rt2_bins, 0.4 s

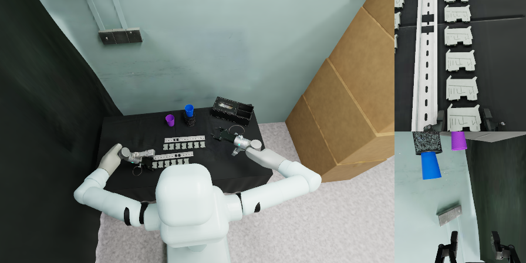R 466 -172 249, 58 80 -15, -80 60 10, 46. L 395 248 17, 1 -58 -82, -100 -1 0, 54. Camera -177 -25 1336, 52 -3 -85, -10 -100 -2

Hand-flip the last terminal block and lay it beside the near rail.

0 128 128 128 128 128 128 86 130 130 152 126 127 128 62
